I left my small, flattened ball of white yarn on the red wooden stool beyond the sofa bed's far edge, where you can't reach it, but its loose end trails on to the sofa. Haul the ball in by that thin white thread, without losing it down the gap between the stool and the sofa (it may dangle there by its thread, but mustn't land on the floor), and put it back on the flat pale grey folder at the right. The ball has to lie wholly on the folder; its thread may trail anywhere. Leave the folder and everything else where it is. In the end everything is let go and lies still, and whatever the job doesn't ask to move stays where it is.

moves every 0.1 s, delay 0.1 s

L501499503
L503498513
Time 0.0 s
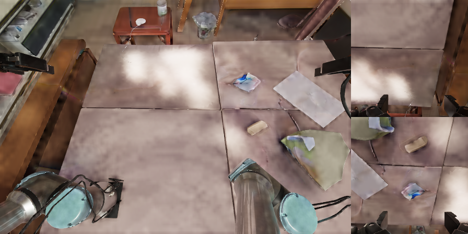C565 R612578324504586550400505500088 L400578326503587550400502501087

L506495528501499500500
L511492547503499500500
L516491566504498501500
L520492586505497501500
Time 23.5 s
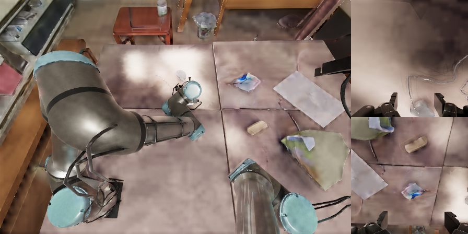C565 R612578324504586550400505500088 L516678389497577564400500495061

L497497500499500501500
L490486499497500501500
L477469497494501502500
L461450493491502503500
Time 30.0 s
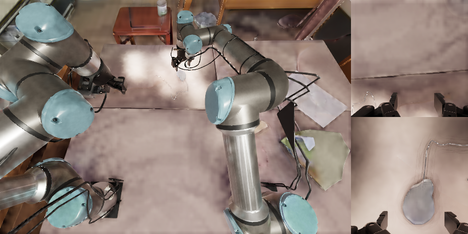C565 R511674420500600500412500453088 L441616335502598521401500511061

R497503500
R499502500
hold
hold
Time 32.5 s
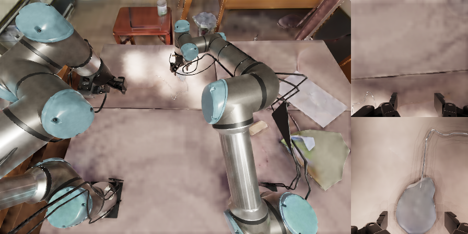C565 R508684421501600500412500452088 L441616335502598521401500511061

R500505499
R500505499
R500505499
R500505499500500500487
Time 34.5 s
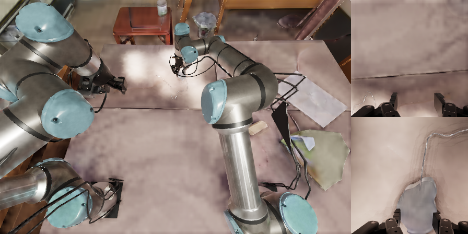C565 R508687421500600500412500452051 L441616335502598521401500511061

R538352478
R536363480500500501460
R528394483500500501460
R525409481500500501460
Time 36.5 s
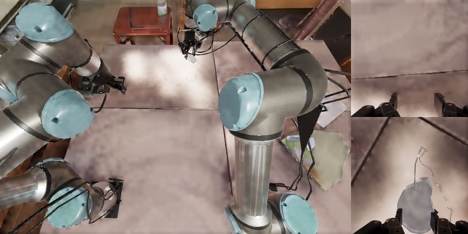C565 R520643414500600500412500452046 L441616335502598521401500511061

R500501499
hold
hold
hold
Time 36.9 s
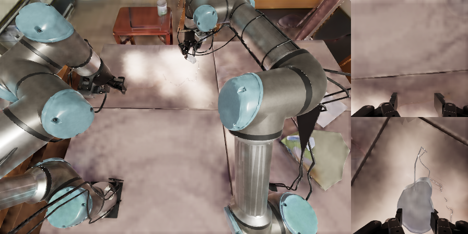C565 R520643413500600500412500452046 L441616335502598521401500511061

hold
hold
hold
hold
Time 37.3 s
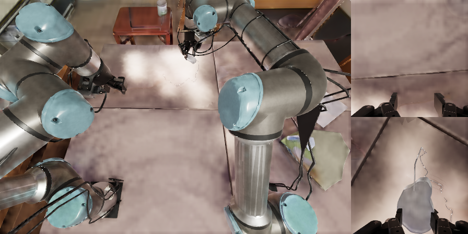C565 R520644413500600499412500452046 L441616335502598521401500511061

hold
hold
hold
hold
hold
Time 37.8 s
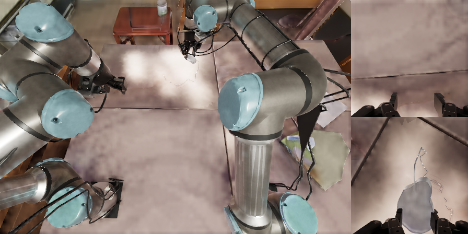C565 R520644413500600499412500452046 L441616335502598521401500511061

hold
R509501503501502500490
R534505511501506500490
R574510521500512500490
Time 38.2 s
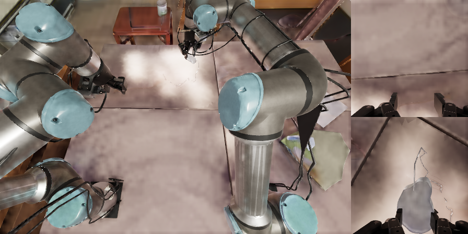C565 R520643413500600500412500452046 L441616335502598521401500511061

R623516530500519500490
R609515526500517500490
R647519525500522500490
R613515517500517500490
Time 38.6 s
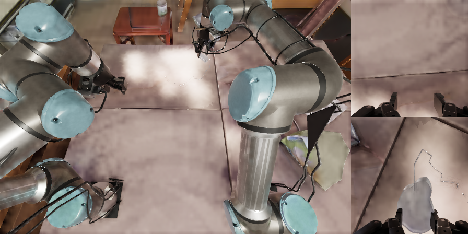C565 R542646420500600500407500463045 L441616335502598521401500511061

R654520512500523500490
R621516507500518500490
R665521498500525500490
R629517495500520500490
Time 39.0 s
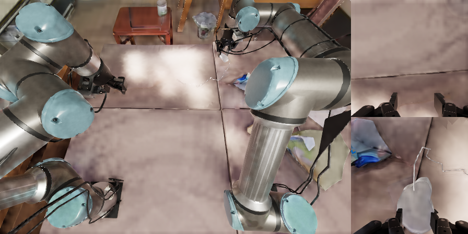C565 R574650424500600500402500479045 L441616335502598521401500511061

R672522481500527500490
R634517481500521500490
R600513484500516500490
R632517468500521500490
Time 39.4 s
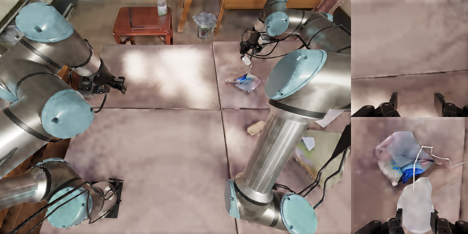C565 R610655422500600500400500498045 L441616335502598521401500511061

R603514473500516500490
R649520450500524500490
R618516457500519500490
R648521435500525500490
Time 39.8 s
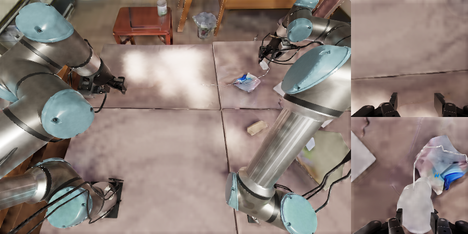C565 R638658415500600500401500514045 L441616335502598521401500511061

R613516447500520500490
R632520427500524500490
R599515442500518500490
R611517426500521500490
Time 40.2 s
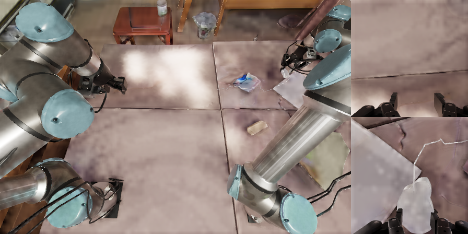C565 R669662402500600500405500532045 L441616335502598521401500511061

R581513443500516500490
R587514433500518500490
R580514433500517500490
R568512441500515500490
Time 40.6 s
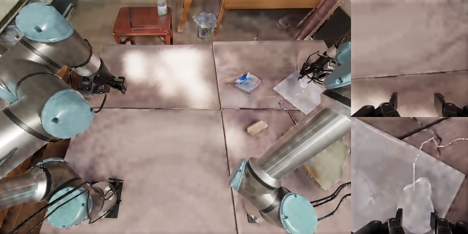C565 R692666387500600500411500545045 L441616335502598521401500511061

R548509456500511500490
R530506472500507500490
R516504485500504500490
R508502492
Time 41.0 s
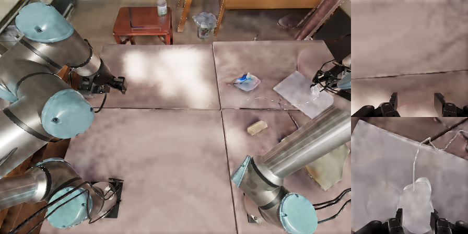C565 R705668376500600500416500554045 L441616335502598521401500511061

R504501496
R502501498
hold
hold
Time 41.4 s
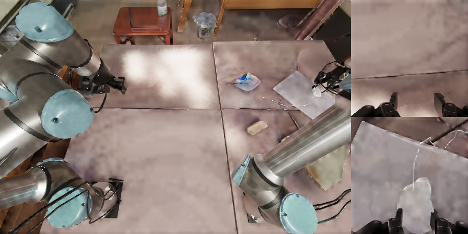C565 R706668374500600500417500555045 L441616335502598521401500511061

hold
hold
hold
hold
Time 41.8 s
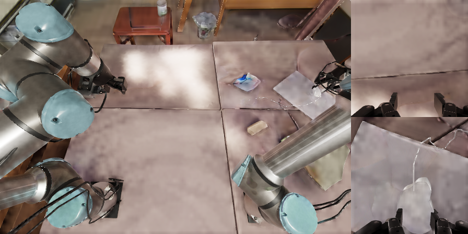C565 R707668374500600500417500555045 L441616335502598521401500511061

hold
hold
hold
hold
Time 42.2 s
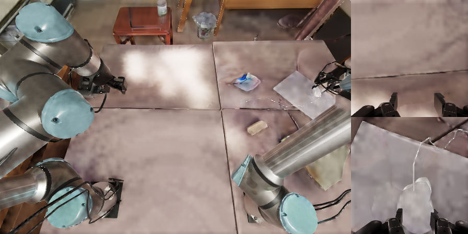C565 R707668374500600500417500555045 L441616335502598521401500511061

hold
hold
hold
hold
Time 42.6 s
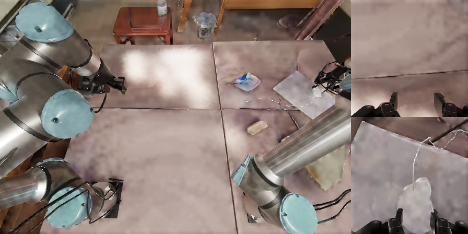C565 R706668374500600500417500555045 L441616335502598521401500511061

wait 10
R500506500
R500512499
R500518499
R500522499
R500523499
R500521499
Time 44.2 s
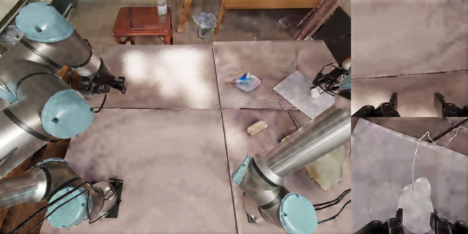C565 R706672374500600500417500555045 L441616335502598521401500511061

R500519499
R500516499
R500514499
R500511499
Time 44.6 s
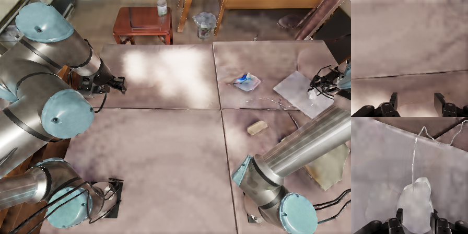C565 R706676374500600500417500555045 L441616335502598521401500511061

R500509499
R500506499500500500514
R499505499500500500508
R499503499500500500521
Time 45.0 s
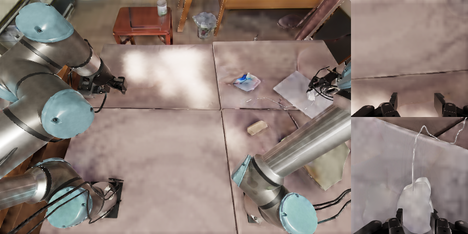C565 R707678374500600500417500555045 L441616335502598521401500511061

R499503499500500501521
R499502499500500501534
R500501499500500500524
R500498499500500500527
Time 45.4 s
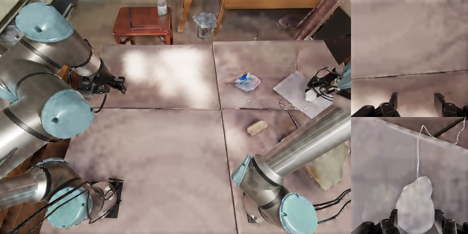C565 R706678374500600500417500555063 L441616335502598521401500511061

R500496499500500500522
R500491500500500500514
R500486500500500500509
R501480500
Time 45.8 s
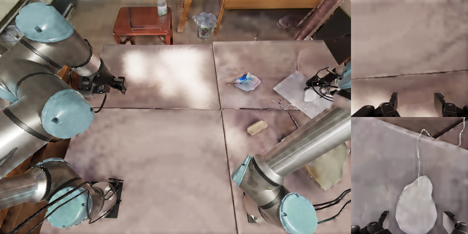C565 R706678374500600500417500555086 L441616335502598521401500511061

R501476501
R501473501
R501476501
R501482501
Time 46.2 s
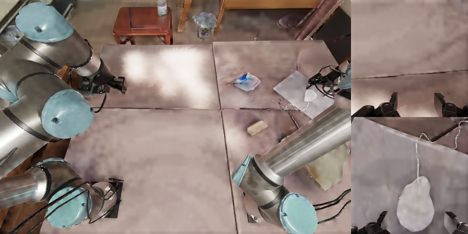C565 R706674374499600500417500555087 L441616335502598521401500511061

R501487501
R501492501
R501494501
R501495501
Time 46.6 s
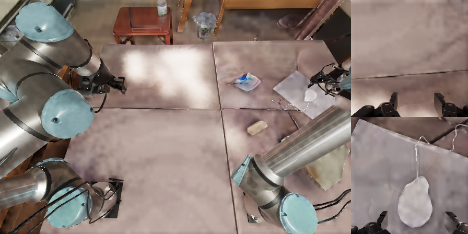C565 R706671374499600500417500555087 L441616335502598521401500511061

R501496501
R501496501
R501497501
hold
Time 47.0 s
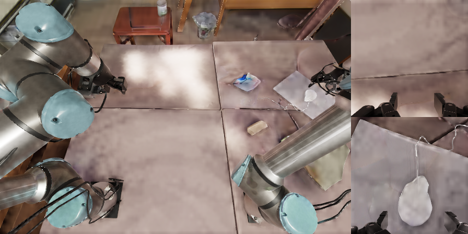C565 R706670374500600500417500555087 L441616335502598521401500511061

hold
hold
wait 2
R495479494
R484431478
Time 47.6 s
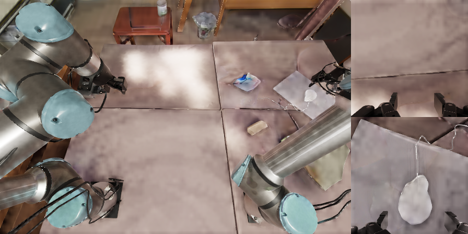C565 R706670374500600500417500555087 L441616335502598521401500511061

R470386461
R472397463
R470402462
R478435473
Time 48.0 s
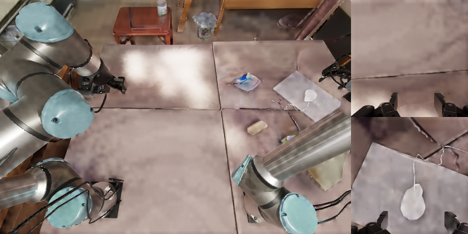C565 R702649368500600500417500555087 L441616335502598521401500511061

R485459482
R491478489
R495490494
R498496497
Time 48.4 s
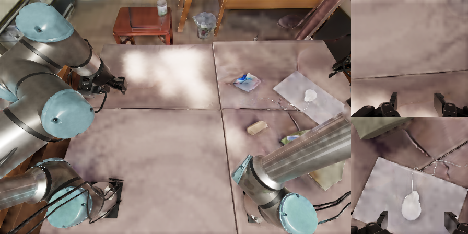C565 R698637363500600500417500555087 L441616335502598521401500511061

R499499498
hold
hold
hold
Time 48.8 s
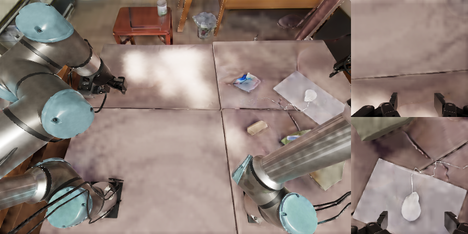C565 R697636362500600500417500555087 L441616335502598521401500511061

hold
hold
hold
hold
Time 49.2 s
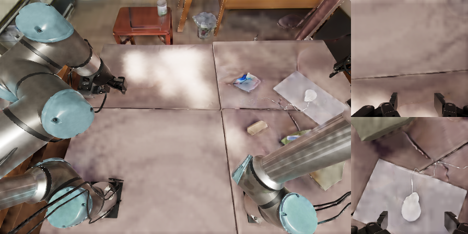C565 R697636362500600500417500555087 L441616335502598521401500511061

hold
hold
hold
hold
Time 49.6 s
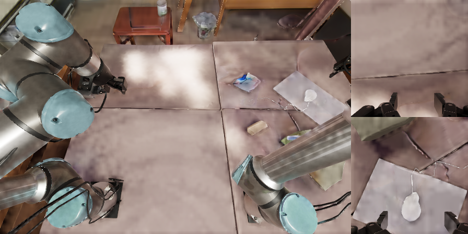C565 R697636362500600500417500555087 L441616335502598521401500511061

hold
hold
hold
hold
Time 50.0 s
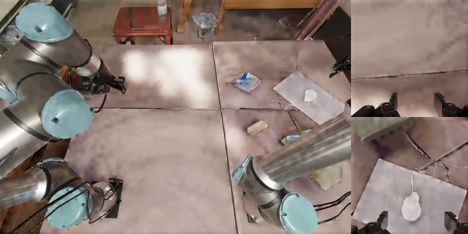C565 R697636362500600500417500555087 L441616335502598521401500511061

done
